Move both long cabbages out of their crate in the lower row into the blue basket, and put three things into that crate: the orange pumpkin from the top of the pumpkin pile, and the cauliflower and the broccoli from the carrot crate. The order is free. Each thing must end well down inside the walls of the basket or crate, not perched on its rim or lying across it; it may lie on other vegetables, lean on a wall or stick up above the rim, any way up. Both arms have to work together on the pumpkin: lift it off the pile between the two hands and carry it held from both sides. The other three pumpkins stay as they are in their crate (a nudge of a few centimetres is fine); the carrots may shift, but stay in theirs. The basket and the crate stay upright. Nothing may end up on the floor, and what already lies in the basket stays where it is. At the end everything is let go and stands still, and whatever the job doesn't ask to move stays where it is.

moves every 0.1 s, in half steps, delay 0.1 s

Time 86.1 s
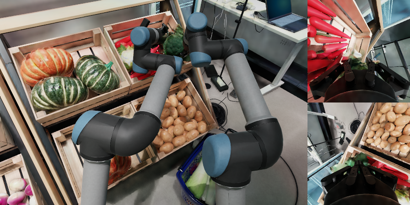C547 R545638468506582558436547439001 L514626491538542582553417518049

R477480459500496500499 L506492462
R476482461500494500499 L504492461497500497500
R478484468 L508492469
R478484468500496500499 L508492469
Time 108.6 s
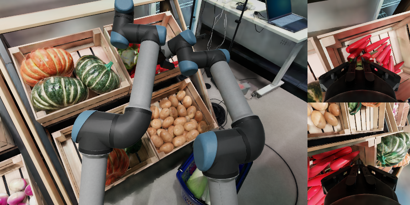C547 R484650454425564516439442446001 L464629489489581558599501517016

hold
hold
hold
hold
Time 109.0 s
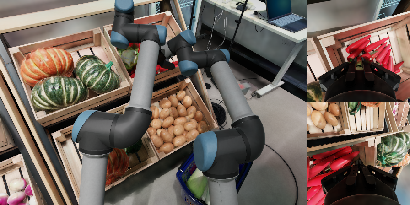C547 R484650454425564516439442446001 L464629489489581558599501517016

R490508503 L499512508
R481514506 L499522515
R479516505 L498524516
R481514506 L496522516
R483514506 L494522515
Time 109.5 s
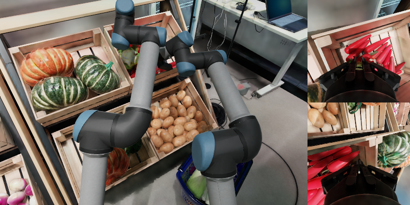C547 R481652455425564515439442446001 L464633491489581558599501517016

R485512507 L495518513
R487512506 L494514511
R485510505 L494516511
R490508505 L495512509
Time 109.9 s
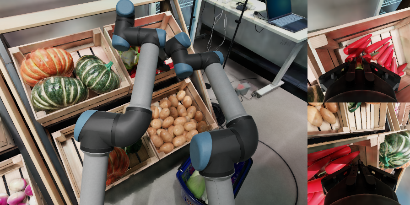C547 R478655456425564515439442446001 L464636493489581558599501517016

R490508503 L496512509
R490510503 L495512509
R490508503 L495510509
R492508503 L495510507
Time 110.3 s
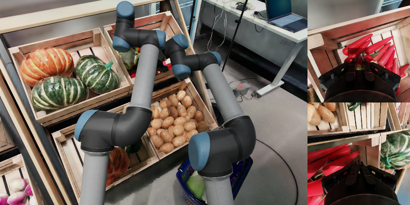C547 R476656456425564515439442446001 L464638495489581558599501517016

R492508503 L495512507
R492508503 L496512505
R492506505 L495510502
R493504506 L496512500
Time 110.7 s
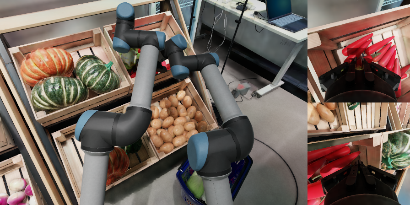C547 R475657457425564515439442446001 L464640496489581558599501517016

R493502506 L496510499
R494502504 L497504497
R494502504 L498502495
R496502505 L498500495
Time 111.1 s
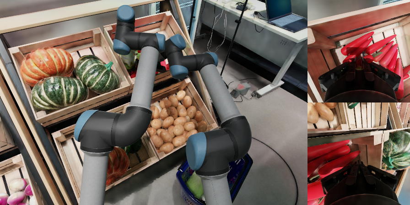C547 R473657458425564516439442446001 L464642496489581557599501517016

R496500505 L498498495
R497500503 L498496495
R497502503 L498496495
R499502504 L500494496
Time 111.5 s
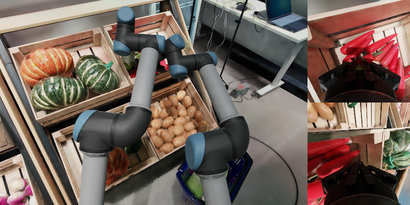C547 R473657458425564516439442446001 L464644495489581557599501517016

R499500504 L500494494
R499498504 L500492494
L498492493
R500498504 L498494495
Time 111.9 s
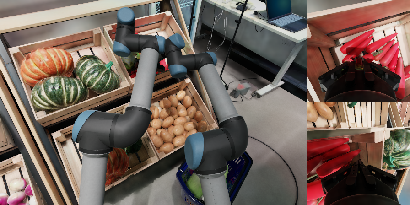C547 R473657459425564515439442446001 L464644495489581557599501517016

R500498504 L500496494
R500494504 L500498494
R503494503 L500500494
R503494503504502501499 L502502494
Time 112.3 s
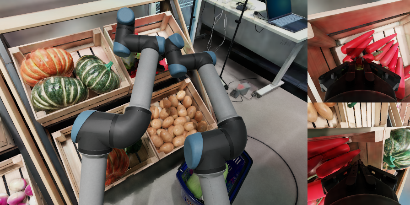C547 R472657459425564515439441447001 L463643494489581558599501517016

R503492503 L502504494
R505488504 L502506494496502500500
R505488504 L502506494
R505488504 L504508495
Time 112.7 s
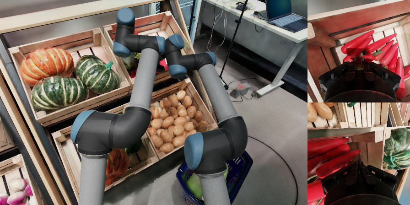C547 R472657459425564516439441447001 L464643494489581558599501516016

R505490504 L503510497
R505488504 L503510497
R505488504 L503508497
R505488504 L503508497
R505488504 L503510497
R505488504 L503510497
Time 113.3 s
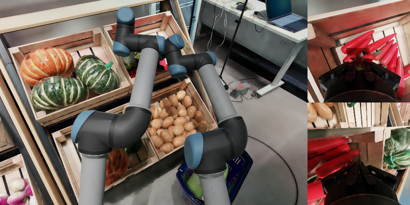C547 R472658459425564516439441447001 L464643494489581558599501516016

R505488504 L503510497
R505488504 L503510497
R505488504 L503510497
R505490504 L503508497
R503490503 L501508496
R504484501 L504502495
R505478498 L505498493
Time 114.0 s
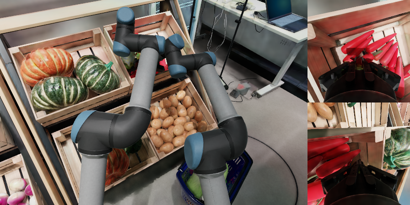C547 R472658459425564516439441447001 L464643494489581558599501516016

R508470497 L506490489
R509464493 L506486489
R512458492 L509478486
R515454489 L512476485
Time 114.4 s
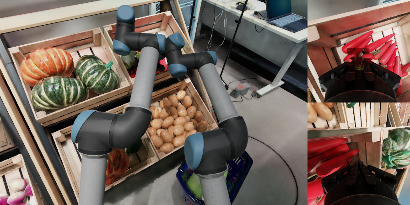C547 R473655458425564515439441447001 L464640493489581557599502516016

R518456487 L513476483
R520454486504498501499 L515474484500498500500
R515464493 L511482487
R511472498 L507490492
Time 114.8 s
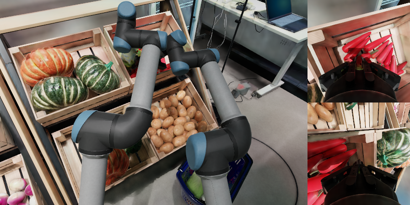C547 R475651456425564515439441446001 L466636491489581557599502517016

R508480501 L502498494
R508482501 L501500496
R508482501 L501500496
R507480503 L501500496
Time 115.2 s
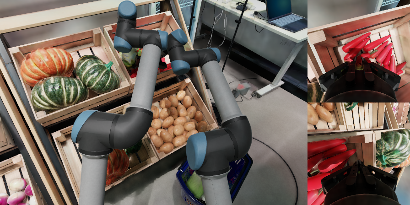C547 R475651456425564515439441446001 L466635490489581558599502517016

R507482503 L503502497
R507482503 L503502497
R508484501 L501502496
R508482501 L501502496
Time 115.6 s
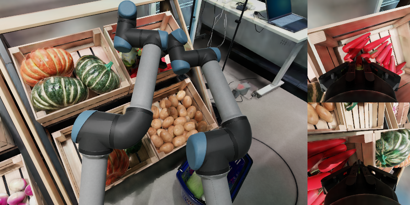C547 R475651456425564515439441446001 L466635490489581558599501517016

R507482503 L501502496
R506482502
R506484502
R506484502 L501502496
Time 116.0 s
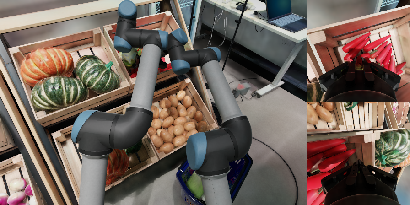C547 R475650456425564515439441446001 L466635490489581558599501517016

R506484502 L501502496
R506482502 L501502496
R506484502 L501502496
R506484502 L501502496
R514478497 L508494490
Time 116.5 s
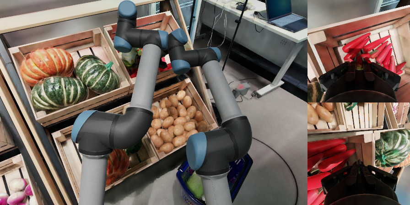C547 R475650456425564515439441446001 L466635490489581558599501517016

R520470493506498502499 L512484485499498502500
R526464488505496504499 L518476481501496503500
R526464486507496505499 L516476480
R527464485506496502499 L517476478502496501500
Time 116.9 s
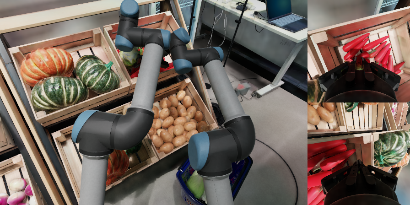C547 R478648454424563514441441445001 L469632488487580558598502519016

R527464485506496502499 L517478478502496501500
R525468484504496501499 L517476477504494501500
R526470482504496501499 L515474478504494501500
R526472482504496501499 L514472475503494499500
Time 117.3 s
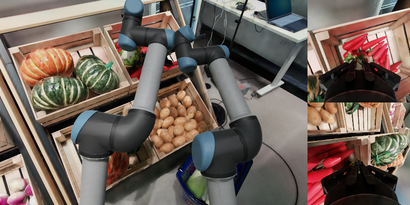C547 R481644451423563513443442442001 L472629485485579559598503522016

R526472482504494501499 L512472475503496499500
R525474479504494501499 L512474473503496499500
R524474477504494500499 L511476472504494501500
R522476476504496500499 L509476471504494500500
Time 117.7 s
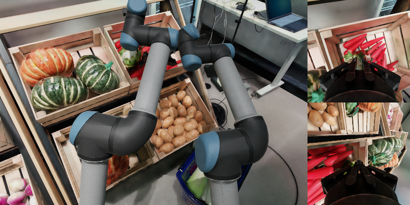C547 R485641448422562511445443439001 L474626481483579559597502525016

R522476476504496500499 L507478471504494500500
R523478474504496500499 L508476469503494499500
R518482481 L505480476
R517484478503496499499 L503482475503496499500
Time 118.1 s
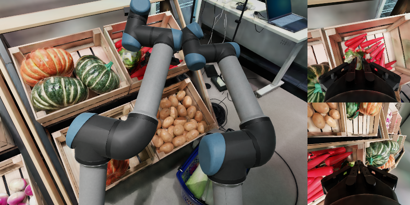C547 R488638443423562510447445436001 L476623476481578559596501528016

R515484478503496499499 L502484473503496497500
R518482470503494499499 L503484465503494497500
R517482472503494499499 L503482465503494497500
R516484474503494499499 L501482468504494500500
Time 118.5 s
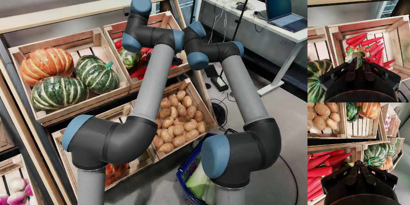C547 R490636439423563508448446434001 L477621471481578560595500531016

R514486473505496498499 L499484468505494498500
R513488471505496498499 L497488467503494497500
R511490470505494498499 L499488463503494497500
R511490470503494497499 L498488465503494497500
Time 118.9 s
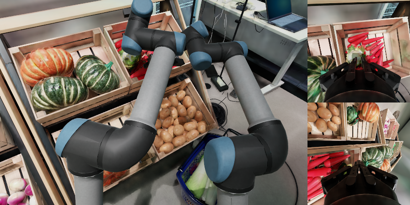C547 R491635435424564507450448431001 L477620466480577560594497534016

R511490470503494497499 L499490463503494497500
R511490476 L497490473503496497500
R508494478503496499499 L495492473503496497500
R507496477503496497499 L494494472503494497500
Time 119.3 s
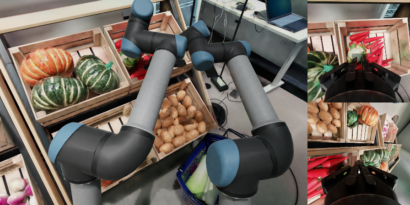C547 R492635430424565505451449429001 L477619461480577561593495537016

R507496471503494497499 L493498463503494497500
R507496471503494497499 L494496464505494498500
R506496468503494497499 L494496464505494498500
R504496472503496497499 L495494468503494497500
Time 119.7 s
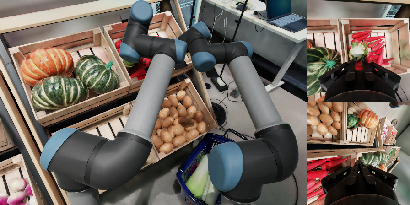C547 R493635426426567504453451427001 L476620455479576562591493540016

R502498471503496497499 L493498467503494497500
R502502471503496497499 L490500469504496495500
R503502469506494496499 L489502466504494495500
R501502468506494496499 L491502467504494495500
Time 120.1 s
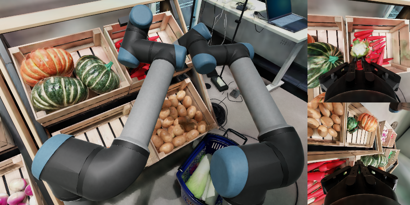C547 R493637421427568503453454425001 L475621450479575562590490543016

R501500470506494496499 L492502465503494497500
R501500470503494497499 L492502465503496497500
R502498477 L493498474
R500502477503496499499 L492500476503496497500
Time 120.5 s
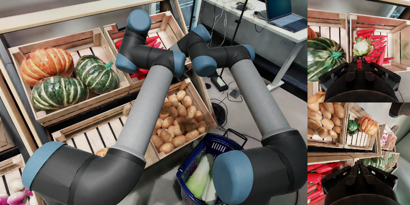C547 R493637417429570502455456422001 L474622444478575563588488545016

R498504476503496497499 L490504475503496497500
R498506471504496495499 L489506468504494495500
R498504471504496495499 L489506468504494495500
R498504471503494497499 L489504466504494495500
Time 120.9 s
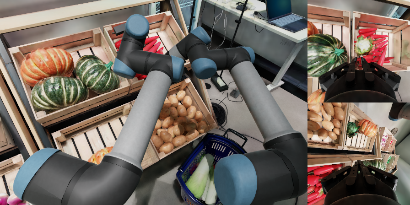C547 R493639413430572501456458421001 L472624439478574563587485547016

R498504471503494497499 L489506466503494497500
R499504474503494497499 L490504470503496497500
R499504474503496497499 L489506472503496497500
R499506474505496498499 L489506472503496497500
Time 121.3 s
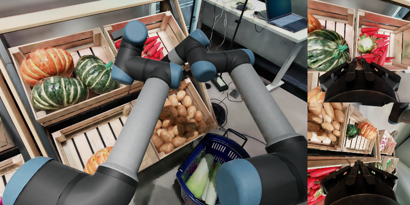C547 R493641409432573500458460419001 L471626434478574564585482549016

R497508473504496495499 L488508470503494497500
R497508473504494495499 L486508469504494495500
R495506473504494495499 L486510469504494495500
R497506473505494498499 L486510469504494495500
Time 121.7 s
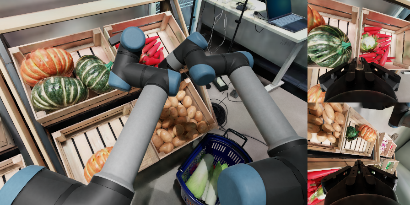C547 R492643405434575499459463417001 L469628429478573564583479552016

R497508473503494497499 L488510470503494497500
R499504480 L491504478
R497504480503496497499 L491506478503496497500
R495506479503496497499 L490508477503496497500
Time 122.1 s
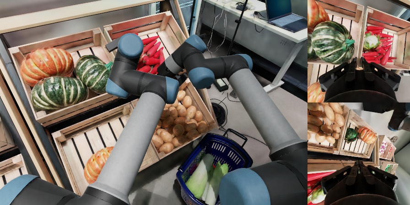C547 R491645401435576498461465415001 L468630425478573565581477554016

R494510476504496495499 L485512471504496495500
R494510476503496497499 L485512473504496495500
R497510475503494497499 L485512471504494495500
R497510475503494497499 L485512471501494496500
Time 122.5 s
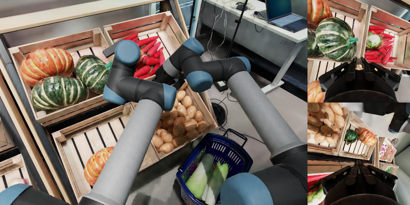C547 R490647398437578498462467413001 L465633420478572565579474556016

R497510475504494495499 L485512471501494496500
R495508479503496497499 L486510475503496497500
R494508481503496497499 L485512477504496495500
R493510480503496497499 L483512477504494495500
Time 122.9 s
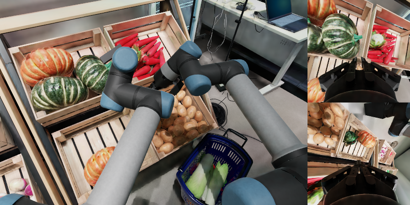C547 R489650394439579497464469412001 L463635416478572566577472557016

R491512478504494495499 L482516474504494495500
R493512480504494495499 L482516474503494497500
R493512480503494497499 L481516476503494497500
R493512480503496497499 L481514476502494494500
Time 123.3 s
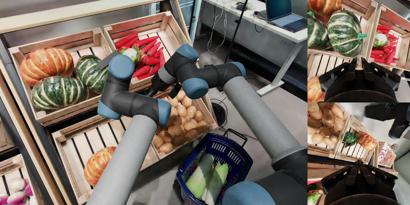C547 R487653391441581496466472410001 L461639412477572566574469559016

R491512479503494497499 L481514476504494495500
R492512482504496495499 L483514477503496497500
R491512484503494497499 L482516478503494497500
R491514484503496497499 L482516480504494495500
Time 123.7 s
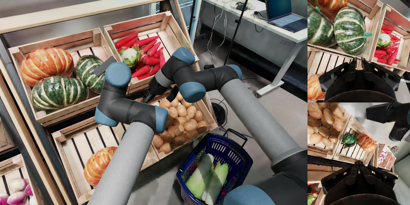C547 R486656389444583496468474409001 L458642408477571566572466561016

R489514485503494497499 L479518481504494495500
R489518485504496495499 L477518481504496495500
R488518487504494495499 L477520481501496496500
R488520487503494497499 L477520481502494494500
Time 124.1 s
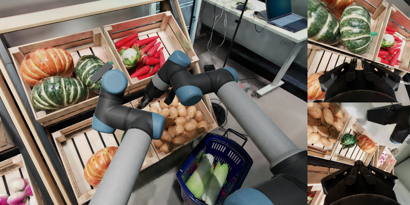C547 R483659386446584496470476407001 L455646405477571567569463562016

R488518487503494497499 L479520481504494495500
R490518488 L481516482504494495500
R488518491501496496499 L480516484503496497500
R488520493501496496499 L480518486501494496500
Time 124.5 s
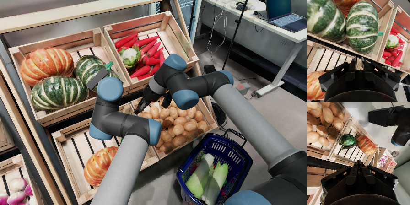C547 R481662385447585496472478406001 L452649402477570567566460564016

R485520494502494494499 L478522485501494496500
R486520492504494495499 L478520485502494494500
R483520494504494495499 L476520485504496495500
R483522494503496497499 L475520486504496495500
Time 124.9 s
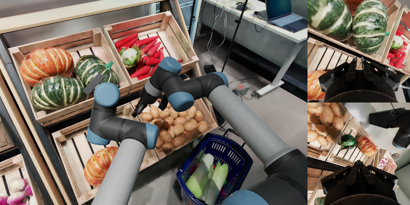C547 R478665383450587496475481405001 L448654400477570567562458566016

R483522494501496496499 L475522486503494497500
R488520493 L479518488503494497500
R487520495501496496499 L479520488503496497500
R484520496501496496499 L478520490501496496500
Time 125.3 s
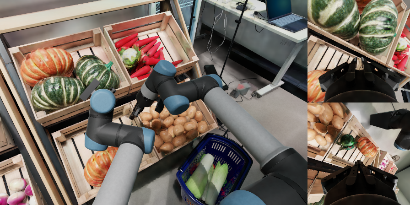C547 R476668383452588495477482404001 L444658398476569568560455567016

R482522497502494494499 L476522489501496496500
R482522497501494496499 L476522491502494494500
R483520500503494497499 L476524491504494495500
R481520499503496497499 L476524491501494496500
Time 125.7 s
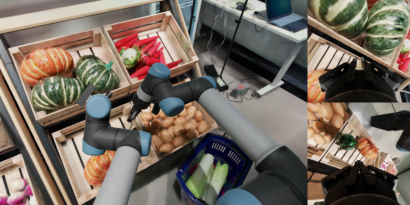C547 R472673382455589495479484403001 L440662397476569568556453568016

R482520497503496497499 L476524489501496496500
R484518498501496496499 L478522492
R485518499501496496499 L479522492501496496500
R483518500501496496499 L479524494501496496500
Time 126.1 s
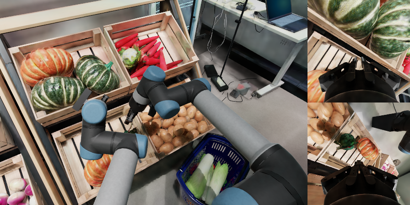C547 R469676382457590495481485403001 L437666396476569568554451568016

R481520499503496497499 L477526493501494496500
R481520499501496496499 L475526493501496496500
R483520500501496496499 L477526493501496496500
R483520500501496496499 L478526492501496496500
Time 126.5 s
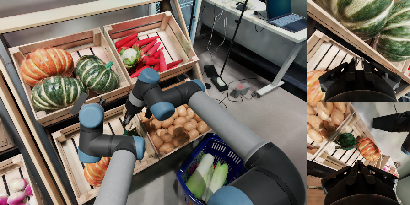C547 R466680382459591495483487402001 L433670394476569568551449569016

R481520499503496497499 L477526493501496496500
R483520500501496496499 L478522492501496496500
R483518500501496496499 L479524494501496496500
R482518502 L479524494501496496500
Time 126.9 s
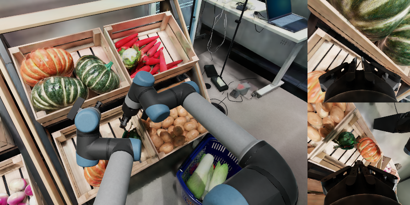C547 R463683382462592494485488402001 L429674393476569568548447570016

R481520499501496496499 L476526495500496496500
R482520502 L477526493500496496500
R483520500501496496499 L479528494
R482520502501496496499 L479528494501496496500
